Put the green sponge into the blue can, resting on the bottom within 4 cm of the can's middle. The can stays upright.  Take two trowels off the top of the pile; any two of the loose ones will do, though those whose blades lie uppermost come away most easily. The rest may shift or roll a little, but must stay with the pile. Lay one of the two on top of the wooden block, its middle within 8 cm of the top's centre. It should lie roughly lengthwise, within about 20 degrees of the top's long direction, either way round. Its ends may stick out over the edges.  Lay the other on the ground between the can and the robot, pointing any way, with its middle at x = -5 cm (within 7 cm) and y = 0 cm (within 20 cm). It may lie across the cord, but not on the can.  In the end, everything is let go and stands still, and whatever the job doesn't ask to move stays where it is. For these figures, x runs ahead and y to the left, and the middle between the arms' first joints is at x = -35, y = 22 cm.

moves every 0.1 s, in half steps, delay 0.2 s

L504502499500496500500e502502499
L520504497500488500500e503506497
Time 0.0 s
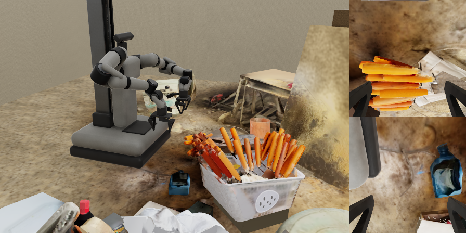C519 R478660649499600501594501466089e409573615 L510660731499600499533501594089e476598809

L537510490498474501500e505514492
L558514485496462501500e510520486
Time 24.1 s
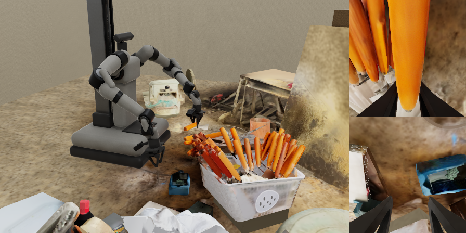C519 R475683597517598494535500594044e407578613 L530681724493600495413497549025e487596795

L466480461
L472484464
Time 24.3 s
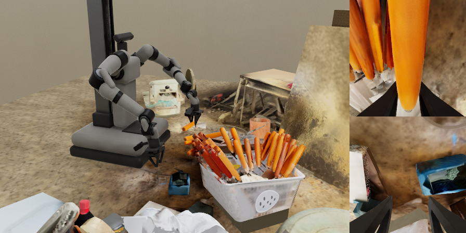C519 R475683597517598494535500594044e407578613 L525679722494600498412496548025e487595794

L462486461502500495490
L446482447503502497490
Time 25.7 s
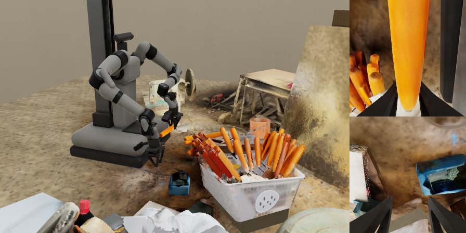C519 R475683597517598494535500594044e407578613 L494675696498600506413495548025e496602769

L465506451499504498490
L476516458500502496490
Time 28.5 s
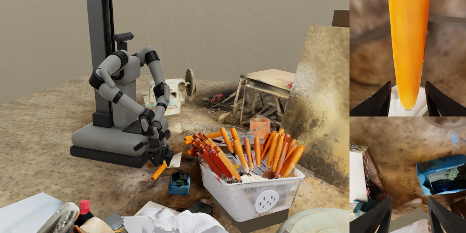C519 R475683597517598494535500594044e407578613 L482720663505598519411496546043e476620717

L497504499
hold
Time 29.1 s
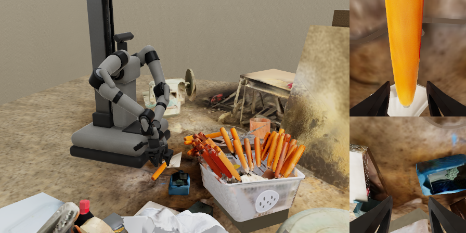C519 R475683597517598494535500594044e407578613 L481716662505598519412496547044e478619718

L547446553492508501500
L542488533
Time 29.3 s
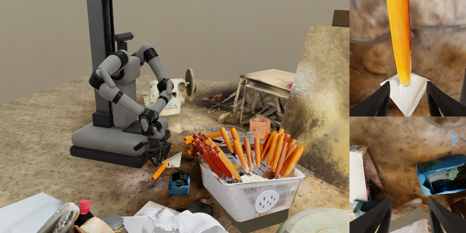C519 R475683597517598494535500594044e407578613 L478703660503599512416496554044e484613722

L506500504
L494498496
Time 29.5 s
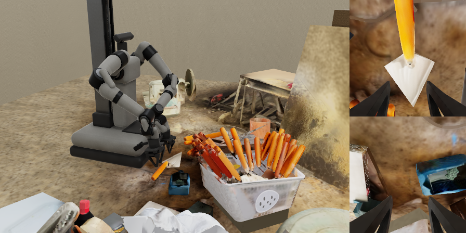C519 R475683597517598494535500594044e407578613 L485699666505599511416498555044e490609729

L496498495
L496498495
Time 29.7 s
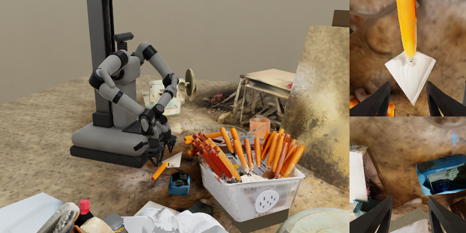C519 R475683597517598494535500594044e407578613 L485700666505599511416498554044e490609729

L497498497
hold
hold
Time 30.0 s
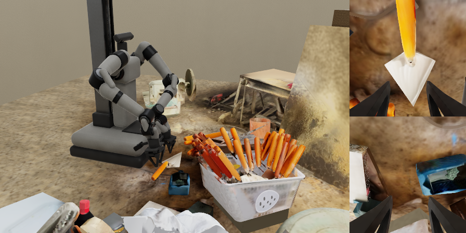C519 R475683597517598494535500594044e407578613 L485700666505599511416498554044e490609729

hold
hold
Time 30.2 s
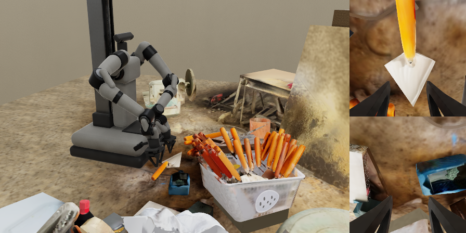C519 R475683597517598494535500594044e407578613 L485699666505599511416498554044e490609729

hold
hold
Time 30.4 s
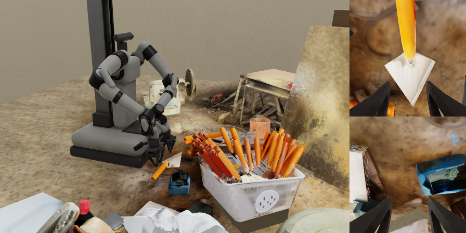C519 R475683597517598494535500594044e407578613 L485699666505599511416498554044e490609729

hold
hold
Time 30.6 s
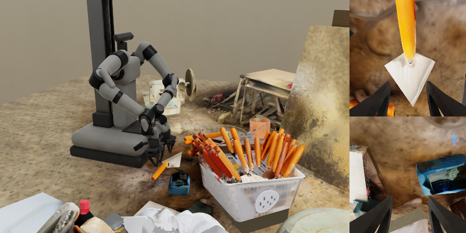C519 R475683597517598494535500594044e407578613 L485699666505599510416498554044e490609729

hold
hold
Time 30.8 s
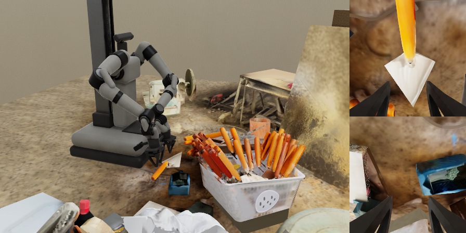C519 R475683597517598494535500594044e407578613 L485699666505599510416498554044e490609729

hold
hold
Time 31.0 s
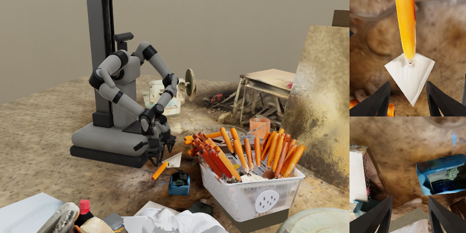C519 R475683597517598494535500594044e407578613 L485699666505599510416498554044e490609729

hold
hold
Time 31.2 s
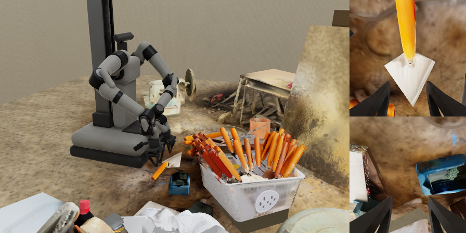C519 R475683597517598494535500594044e407578613 L485699666505599510416498554044e490609729

done
